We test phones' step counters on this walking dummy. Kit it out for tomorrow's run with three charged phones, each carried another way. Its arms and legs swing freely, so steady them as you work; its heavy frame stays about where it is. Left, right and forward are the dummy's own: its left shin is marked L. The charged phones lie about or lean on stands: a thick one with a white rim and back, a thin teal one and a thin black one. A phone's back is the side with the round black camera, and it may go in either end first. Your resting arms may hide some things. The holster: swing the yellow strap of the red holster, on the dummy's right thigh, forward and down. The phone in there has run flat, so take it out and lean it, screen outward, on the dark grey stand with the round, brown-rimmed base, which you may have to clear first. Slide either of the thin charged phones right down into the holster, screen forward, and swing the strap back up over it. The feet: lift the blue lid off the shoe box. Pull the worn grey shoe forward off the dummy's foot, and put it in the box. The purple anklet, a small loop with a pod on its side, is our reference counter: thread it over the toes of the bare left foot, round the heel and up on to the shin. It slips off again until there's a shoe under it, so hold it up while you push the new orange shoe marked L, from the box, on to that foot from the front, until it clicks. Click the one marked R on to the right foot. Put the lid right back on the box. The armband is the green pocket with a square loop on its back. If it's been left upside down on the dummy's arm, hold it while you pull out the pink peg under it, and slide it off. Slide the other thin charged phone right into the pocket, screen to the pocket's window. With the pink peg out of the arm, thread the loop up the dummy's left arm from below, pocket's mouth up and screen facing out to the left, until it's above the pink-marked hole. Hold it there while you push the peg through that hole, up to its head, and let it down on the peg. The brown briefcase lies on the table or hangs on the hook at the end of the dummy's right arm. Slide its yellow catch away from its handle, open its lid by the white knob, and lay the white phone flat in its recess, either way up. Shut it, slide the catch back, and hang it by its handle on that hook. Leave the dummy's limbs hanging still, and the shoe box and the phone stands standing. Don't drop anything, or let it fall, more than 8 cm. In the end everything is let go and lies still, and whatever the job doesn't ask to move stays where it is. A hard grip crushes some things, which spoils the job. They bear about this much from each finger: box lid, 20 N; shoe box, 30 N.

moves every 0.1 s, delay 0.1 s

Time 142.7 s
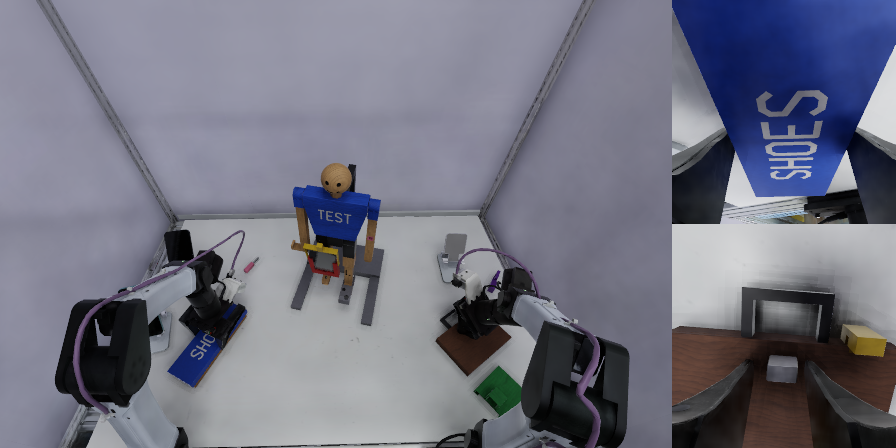C545 R581699351465583542579502562039 L412698339499600499592501460078

L500499499499500500493
L500499500500500500493
L500499500500500500495
L500499501500500500495
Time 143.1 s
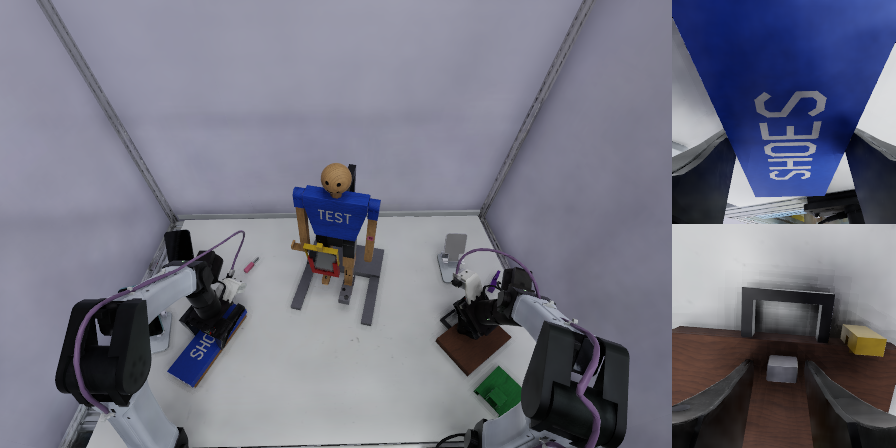C545 R581699351465583542579502562039 L412698339499600499592501460076

L500499501500500500506
hold
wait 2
R500486500 L500486501
R500471500 L500472500
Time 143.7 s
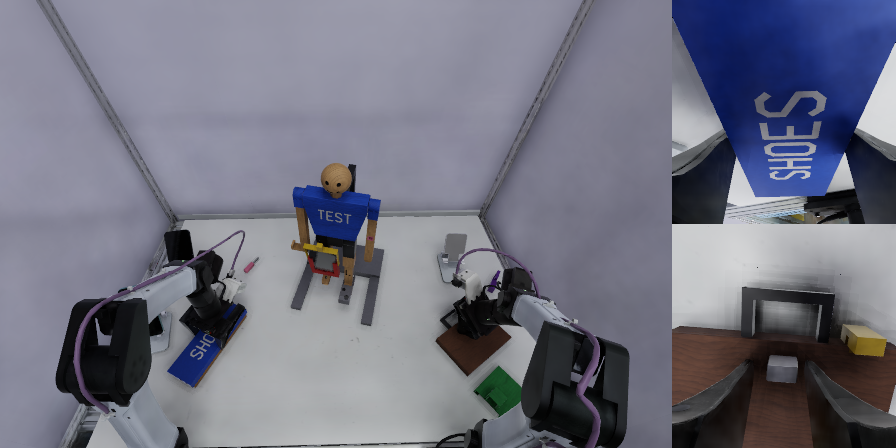C545 R581699351465584542579502562039 L412698339499600498592500460076

R493455497502503502500 L508462496
R487439500508505503500 L516458491
R481431506516507505500 L528465483
R477430511521508505500 L537474477
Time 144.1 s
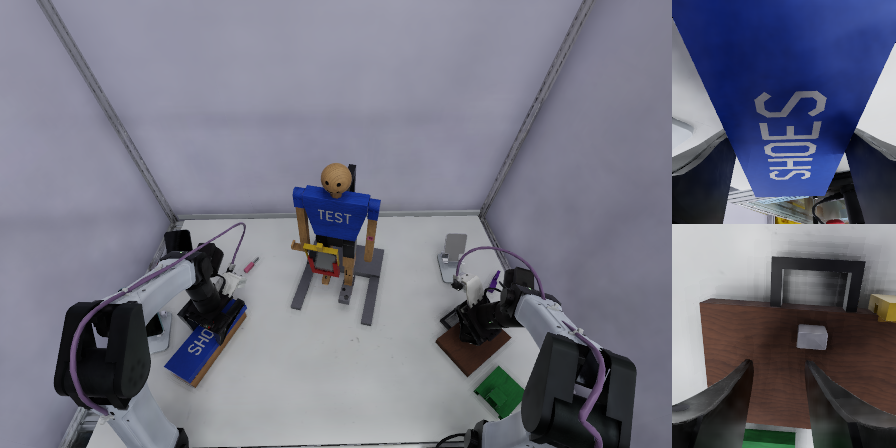C545 R579694343466587535580507560040 L414691338499600497591500458076

R474437512522509507500 L541483475502497499500
R471444509521509509500 L539498474501495499500
R469448506520509511500 L537511473500493499500
R469447507520509511500 L535519473500493499500
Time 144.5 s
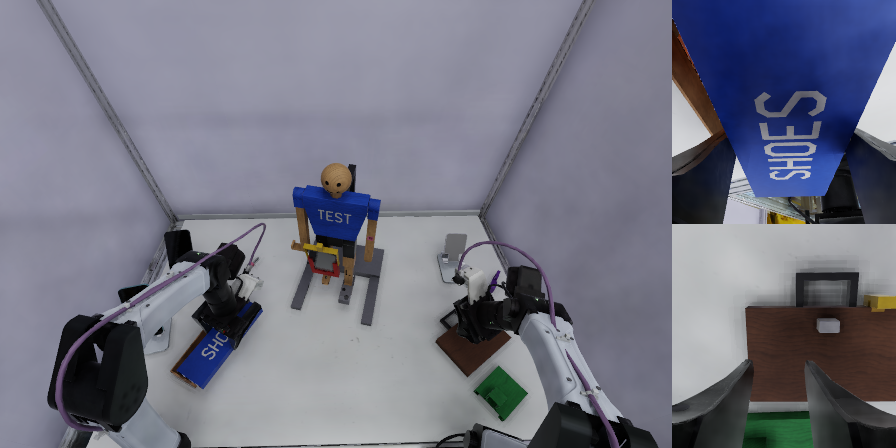C545 R573680341468581548584501555040 L427686332498600498589500455076

R477455512518507509500 L526515485502493499500
R477453511518507509500 L523516492505493498500
R478454509518507509500 L521518497506493497500
R477451508519508509500 L520522495505494498500
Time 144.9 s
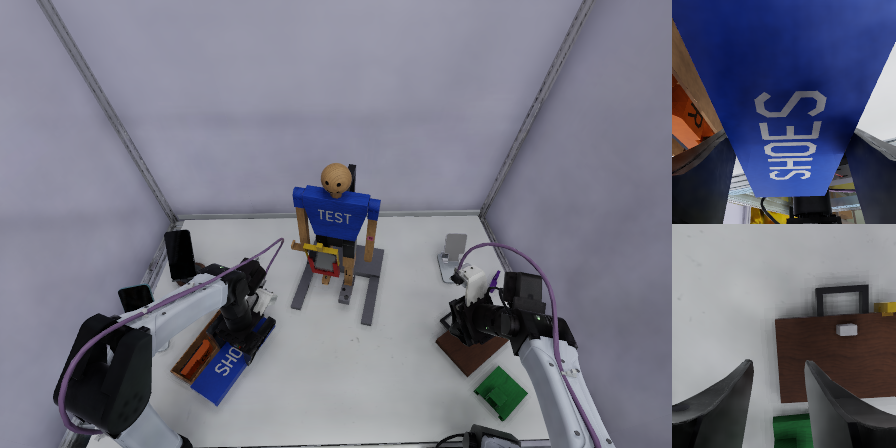C545 R566672338467575557587501550040 L435691326497600494590500456076

R480453510519506508500 L518518496504496498500
R483456511517506508500 L513516501505496498500
R486461512515506508500 L507517503504496498500
R486462512515505507500 L503518501503496498500
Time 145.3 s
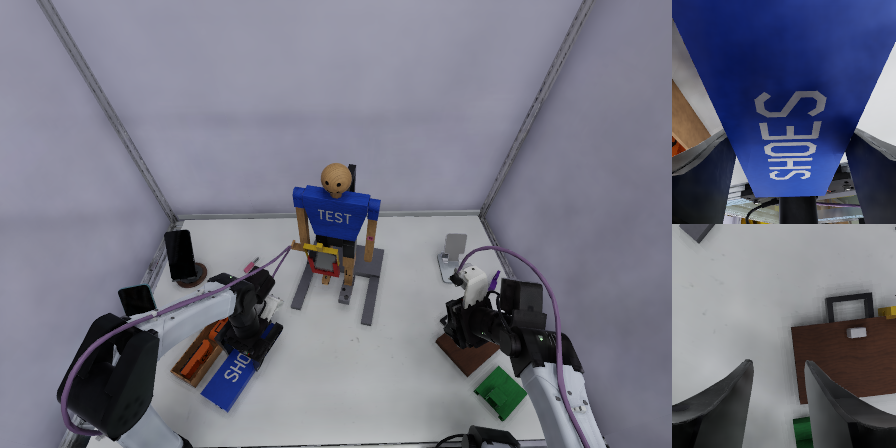C545 R561666336468570564589500545040 L439695325497600497590501457076

R487462513515504507500 L502517501502496498500
R489462513515503506500 L502515501502497498500
R490463514515503506500 L503513502502497499500
R490464514515502506500 L503511501502497499500
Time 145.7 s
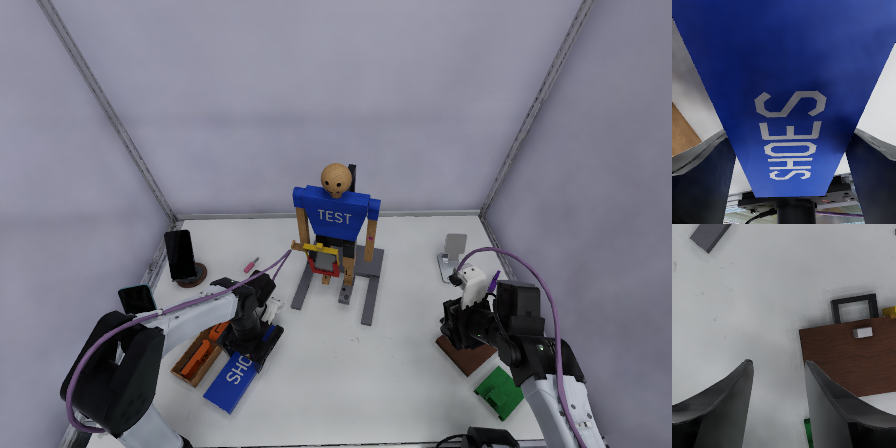C545 R558663334469568566591500542040 L439699325498600497591501458076

R492465515515502506500 L502512500502497499500
R493466516514501505500 L502513500501497499500
R494468517514501505500 L501513500501497499500
R493468517514500505500 L502511500501497499500
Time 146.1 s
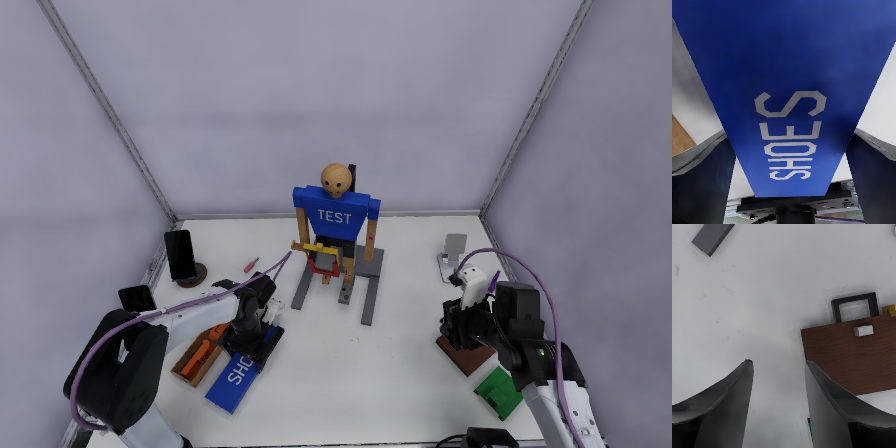C545 R558662334470568567591500541040 L439701325498600497591501458076

R493468517514499505500 L501508500502498499500
R494468517514499505500 L502506499502498499500
R494470517514498504500 L501506499502498499500
R495473515513498503500 L501506499501497499500
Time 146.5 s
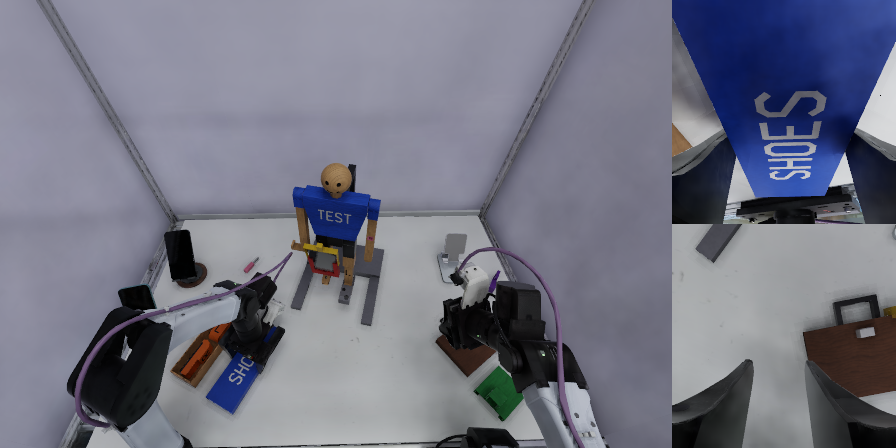C545 R557660334469565569592502540040 L439702325498600497591501458076

R497480512510498501500 L501505499501497498500
R499489508506499500500 L501504499501498499515
R500495505 L501502500501499499515
R501500502 L502500501501499499512
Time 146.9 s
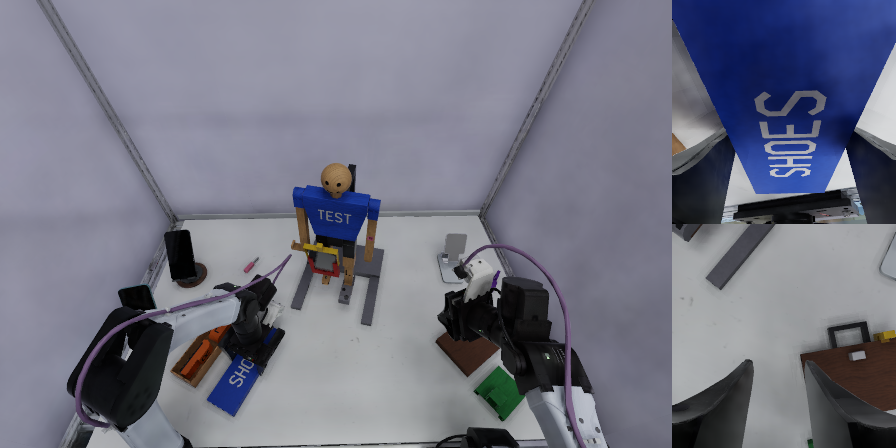C545 R556654338466557575591500541040 L439703325498600498591501460084

R501502501
R501503500
R501503500
R501503500
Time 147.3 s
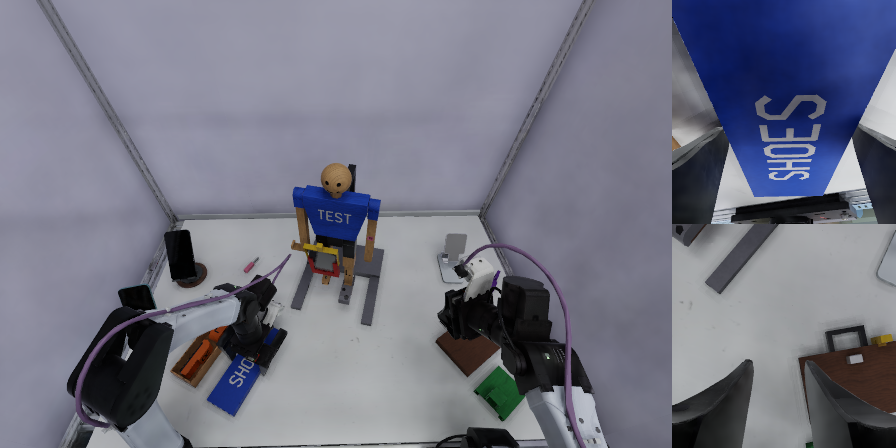C545 R556654338466557575591500541040 L439703325498600498592501461090

R501503500
R501502499
R501502499
R501501499
R501501499
R501501499
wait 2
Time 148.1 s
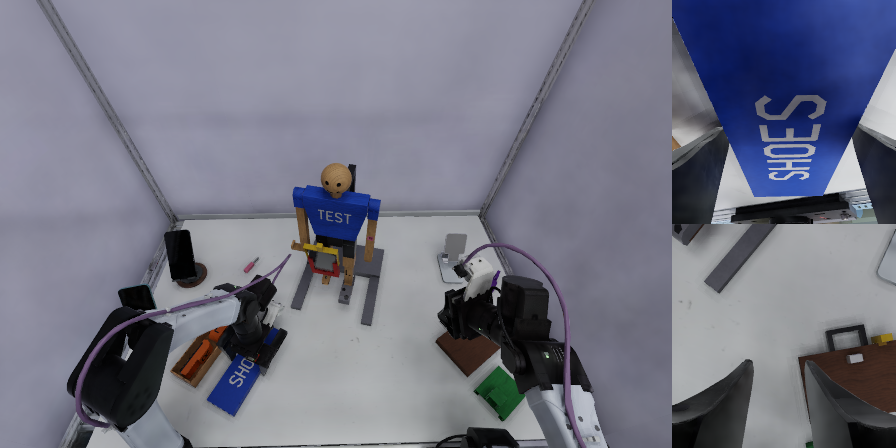C545 R556654338467557575591500541040 L439703325498600498592501461090

L500484499
L499468499
L483459501504500496495
L469455505508501493495
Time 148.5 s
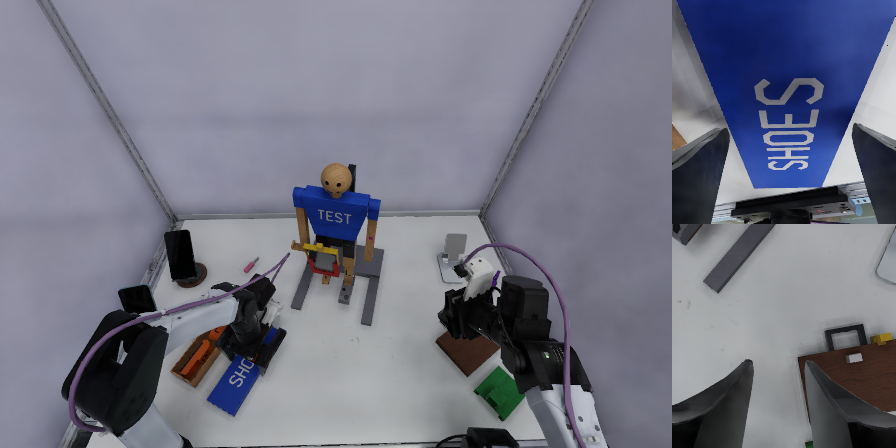C545 R556654339467557575591500541040 L439700324499600499592500461089

L455467502511501492493
L449482497512503493493
L453496490510505495493
L458501493511507496493
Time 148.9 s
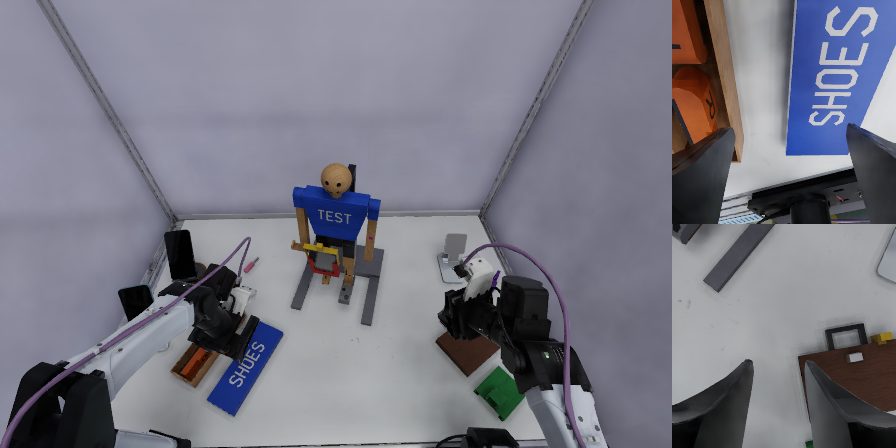C545 R556654338467557575591500541040 L426688324507599513594498465080

L463499501514508496493
L467499505515508496493
L473499506513508497493
L479500507511508497493
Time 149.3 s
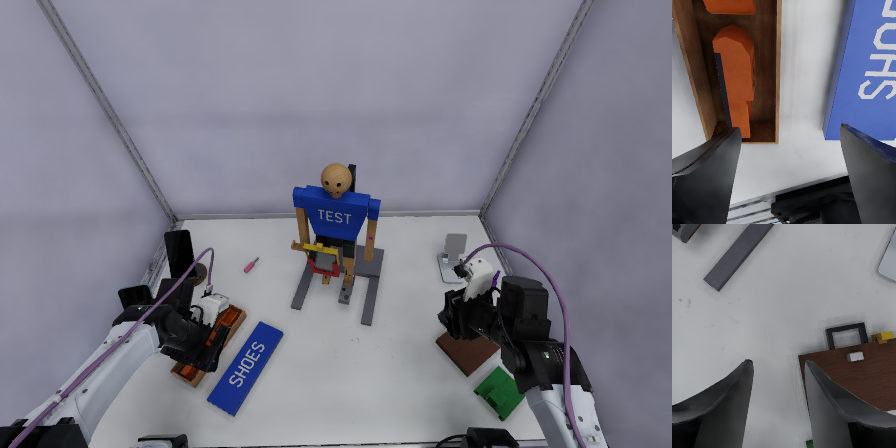C545 R556655338467558575591500541040 L414688321510597524594498465071

L484500508509507498493
L487500507508506498493
L489500507507506498493
L491500507506505498493
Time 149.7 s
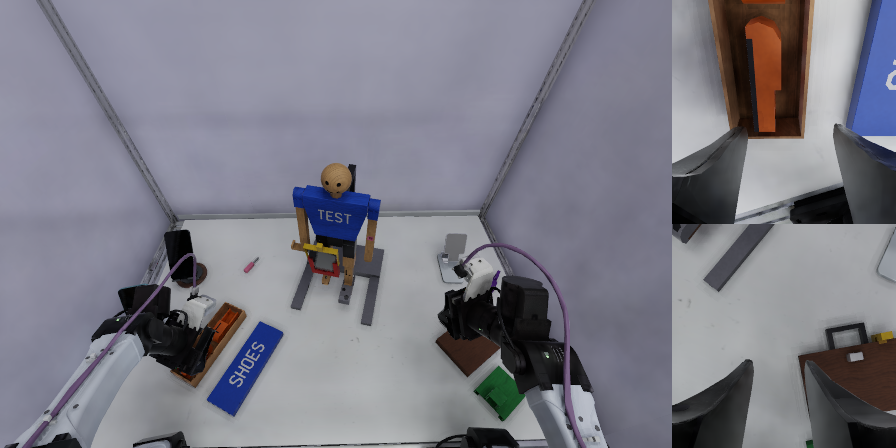C545 R556654338467558575591500541040 L408687320513594530593499463061

L491500506506505498493
L491500506506504498493
L491500505506504498493
L494501506505503499493
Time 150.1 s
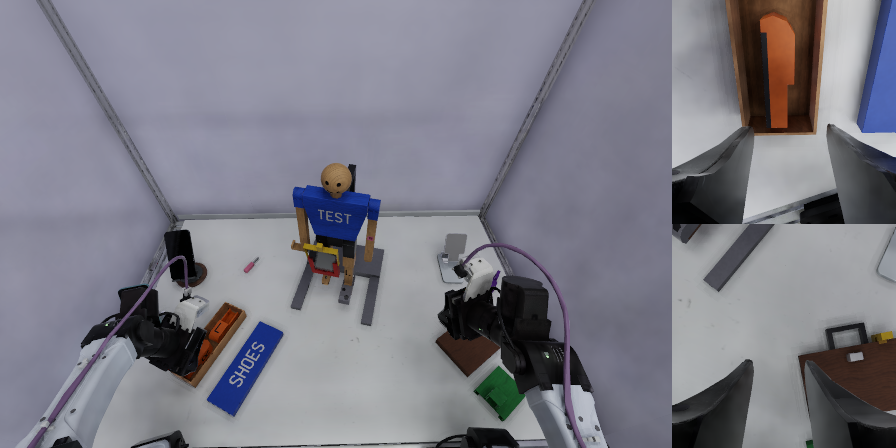C545 R556654338467558575591500541040 L405687320515593534592499461052

L497502506504504499493
L499502506503503499493
L499502506502503499493
L499501506502502500493
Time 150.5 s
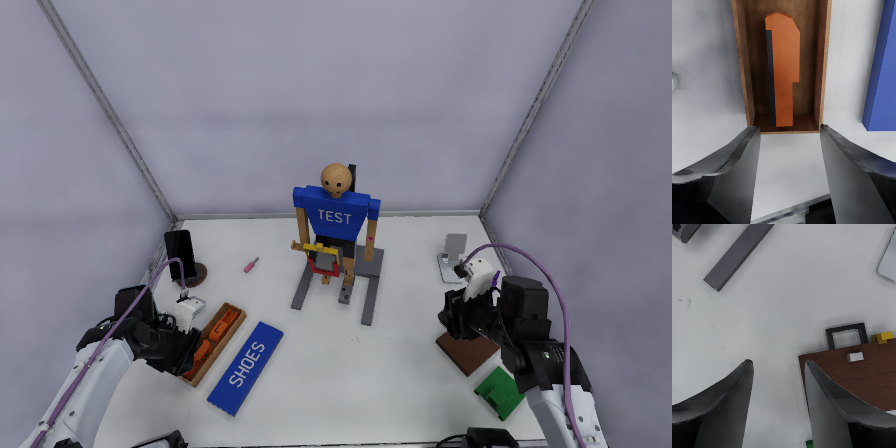C545 R556654338467558575591500541040 L405687320516592535592500460042

L499502506502502500493
L499502505502501500493
L499502504501501499493
L499502502500500499495
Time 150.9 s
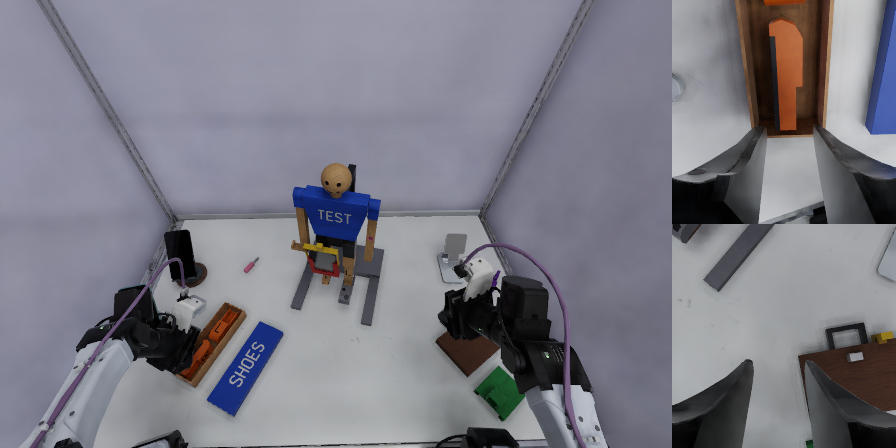C545 R556654338467558575591500541040 L404687321516591537591501459032

hold
hold
hold
hold
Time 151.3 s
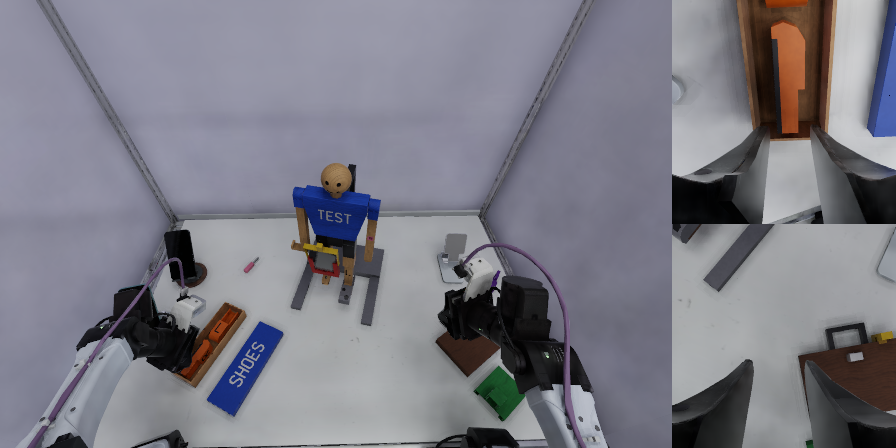C545 R556654338467558575591500541040 L404687322517591537591500459029

L500508500
L501515501500499500500
L501520500
L500519501
L499514503
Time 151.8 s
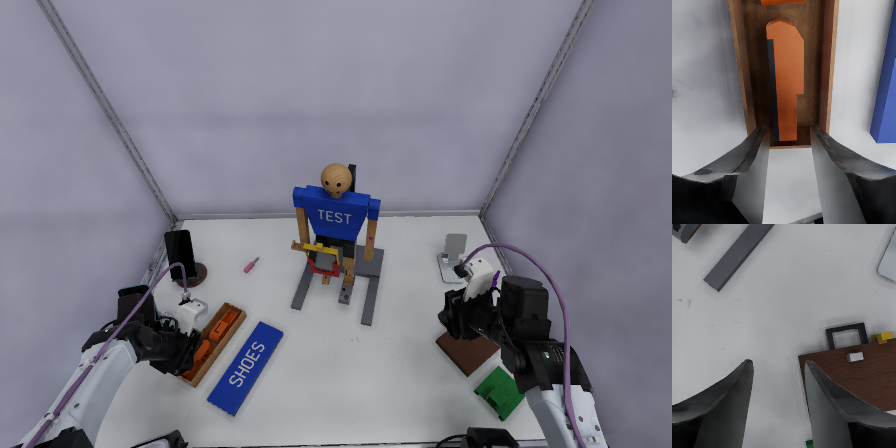C545 R556654338467558575591500541040 L404692321517592536591499459029

L499510505
L499509504
L500509503
L500510501
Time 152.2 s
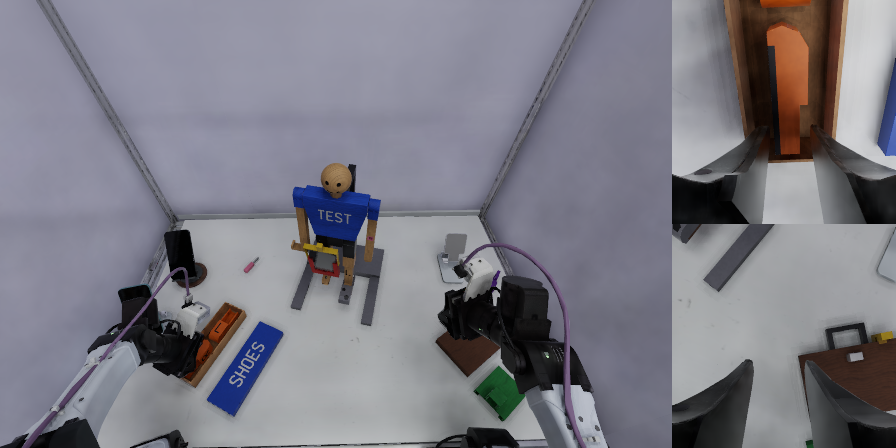C545 R556654338467558575591500541040 L404695322517591537591500459029

L500510501
L500507501
L500504501
hold
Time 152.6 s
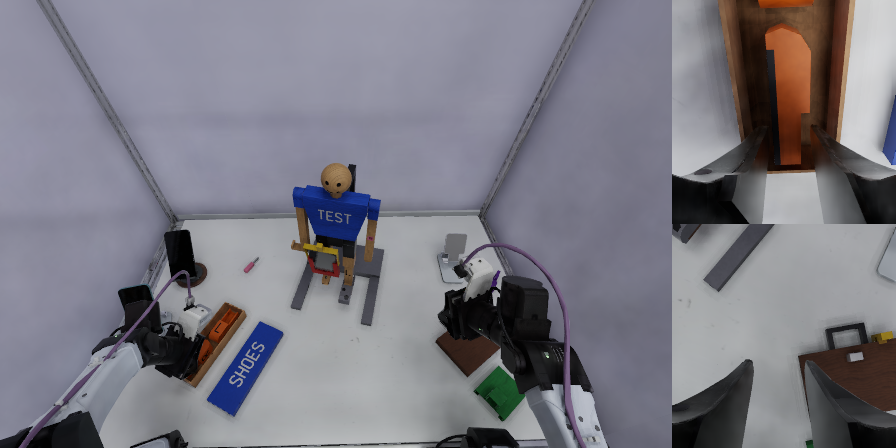C545 R556654338467558575591500541040 L404698322517591537591500459029

hold
hold
hold
hold
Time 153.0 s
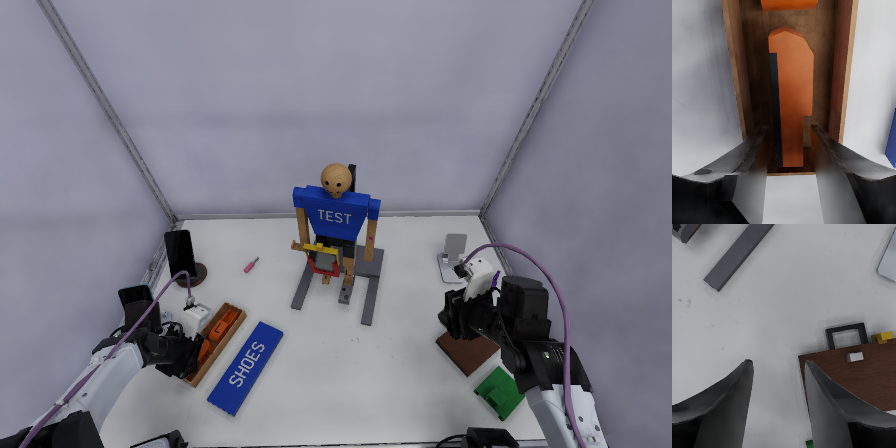C545 R556654338467558575591500541040 L404698322517591537591500459029

hold
hold
hold
hold
L500500500500499500471
